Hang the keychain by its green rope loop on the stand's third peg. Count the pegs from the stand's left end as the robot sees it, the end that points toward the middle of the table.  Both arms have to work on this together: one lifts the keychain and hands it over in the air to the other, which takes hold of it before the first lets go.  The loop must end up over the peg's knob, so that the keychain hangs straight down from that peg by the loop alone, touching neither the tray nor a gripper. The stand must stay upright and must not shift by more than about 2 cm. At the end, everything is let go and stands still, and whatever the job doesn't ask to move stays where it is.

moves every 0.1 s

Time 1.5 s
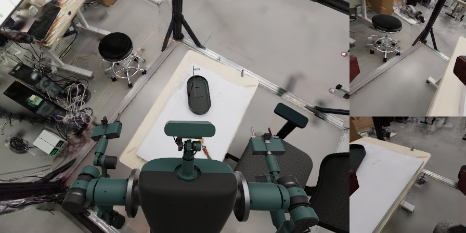C571 R617745315503534594600497498086e617740176 L407748335502539592596473510086e412758205

R497502501499500501500e500502502
R486508503497499505500e499506507 L499503499
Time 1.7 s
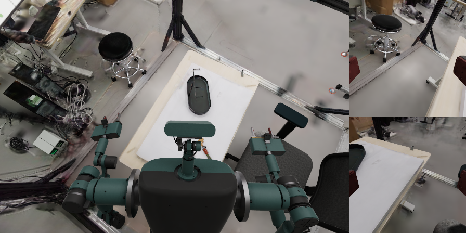C571 R616746315503535594600499497086e617741177 L407748335502539592596473509086e412758205

R473513506495497509500e499511513 L499503499
R460517507493495512500e499516521 L499502499
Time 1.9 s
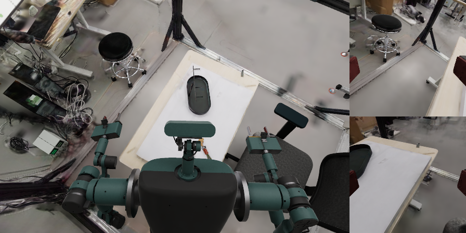C571 R610748317498538592600506500086e617744181 L407748335502539592596473509086e412758205

R448520507491494515500e499519527 L499502499
R437521505488492515500e499522534
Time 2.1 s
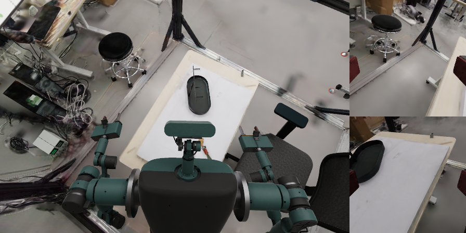C571 R598752319489544589598519503086e617748187 L407748335502538592596473509086e412758205

R428521500486489514500e498523540
R421521494484486512500e497523545
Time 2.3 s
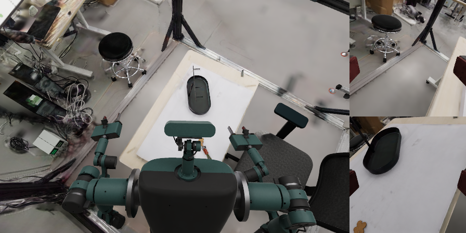C571 R582757319476551582595530509086e617753196 L407748335502538592596473509086e412758205

R419521485482484509500e497521549
R422520477482483505500e497517552
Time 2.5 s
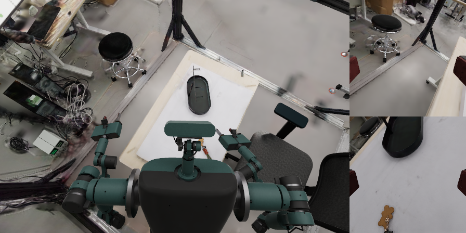C571 R565762316463560571591538516086e616757207 L407748335502539592596473509086e412758205

R430521468482482499500e497514554
R442521463483482494500e497510555
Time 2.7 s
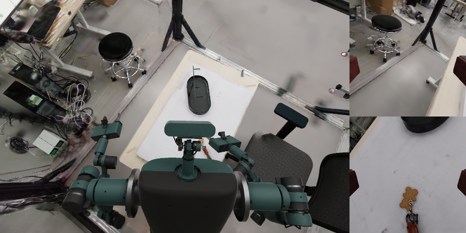C571 R551766309455569557589540522086e616760218 L407748335502539592596473509086e412758205

R457523459485483489500e496506554
R473524460487484485500e497502552
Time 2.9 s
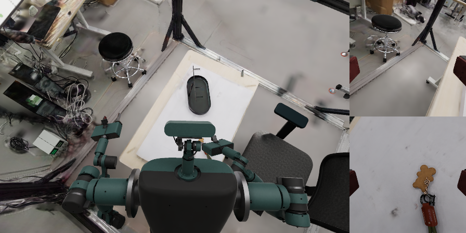C571 R542771300455578543589535528086e616761230 L407748335502539592596473509086e412758205

R489523465489486482500e496499551
R503521471491488480500e495496546
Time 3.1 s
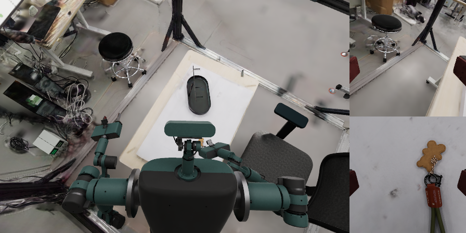C571 R541776293463587532590526534086e615761240 L407748335502539592596473509086e412758205

R510518478494490480500e495494541
R516514485497492481500e497493535
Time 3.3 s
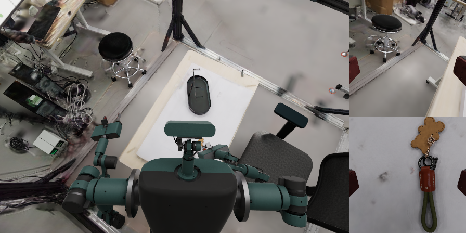C571 R543780289474593526591514539086e615760248 L407748335502539592596473509086e412758205

R518510490498494484500e498494527
R515506495499496488500e498495519
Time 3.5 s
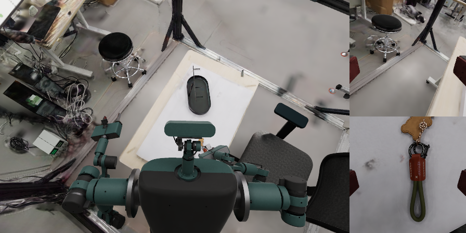C571 R547782287483595524590506542086e615758253 L407748335502539592596473509086e412758205

R509504497500498492500e498497512
R504502498500499497500e499499505
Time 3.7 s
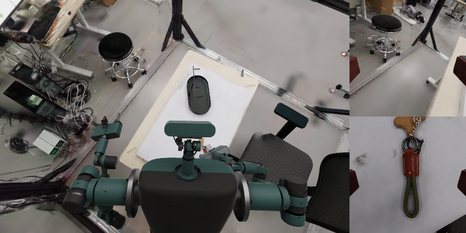C571 R548782287487596524590502543086e614758255 L407748335502539592596473509086e412758205

hold
hold
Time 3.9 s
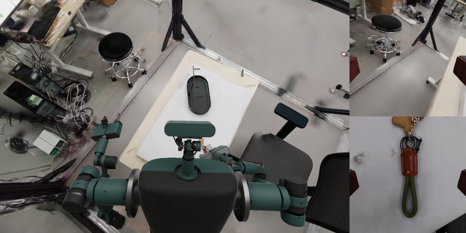C571 R549783287487596524590501543086e615758256 L407748335502539592596473509086e412758205

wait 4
R500505501
R499510502
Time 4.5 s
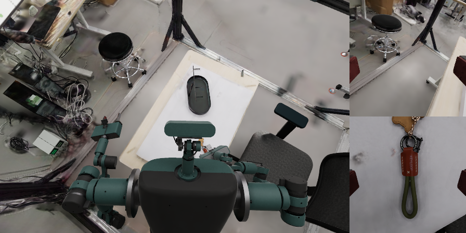C571 R548784287487596524590501543086e615758255 L407748335502539592596473509086e412758205

R499518503500499499460e501505480
R499525504500498499460e502507474
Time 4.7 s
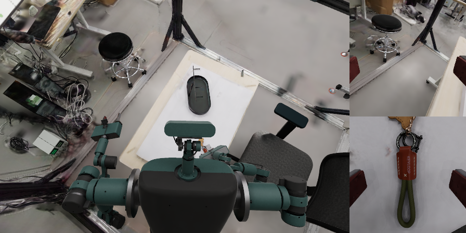C571 R549789287488596524589500545063e616759251 L407748335502539592596473509086e412758205

R499522503500499500472
R499516503500500500490
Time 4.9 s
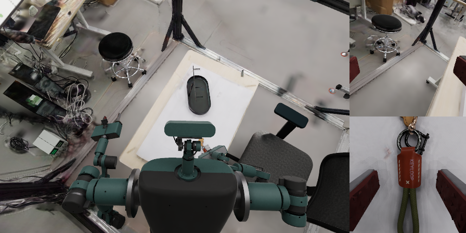C571 R548793288487596524589501546047e617759248 L407748335502539592596473509086e412758205

R499512502e497503485
R499510502e495504482
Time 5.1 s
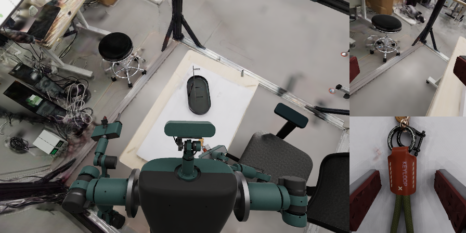C571 R549796289488596524589499545045e617760246 L407748335502539592596473509086e412758205

R499507501
R499503500
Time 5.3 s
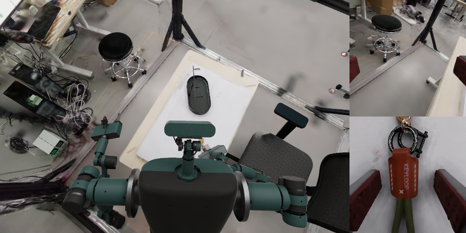C571 R548796289488596524589500545044e616760244 L407748335502539592596473509086e412758205

R497501500
Re497501493
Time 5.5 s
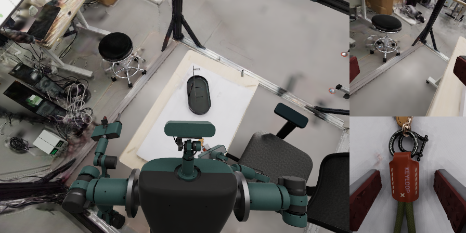C571 R548796290488596524589500545044e615760244 L407748335502539592596473509086e412758205

Re497501493
hold
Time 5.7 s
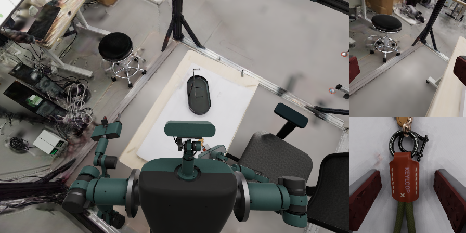C571 R548796290488596524589500545044e615761243 L407748335502539592596473509086e412758205

hold
hold
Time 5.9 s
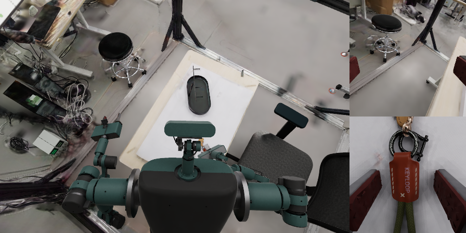C571 R548796290488596524589500545044e615761243 L407748335502539592596473509086e412758205

R499501500500500500486 L502499500500501500460
R498502500500500500486 L504499500500501500460
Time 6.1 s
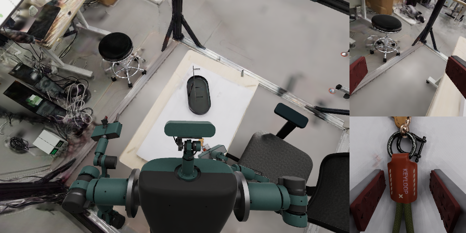C571 R548796290488596525590500544035e615761243 L408748335502539592596473509062e412758205

R498502499500500500463 L510499499499503500464
R496502496499499500468e493502490 L515499499499505500482
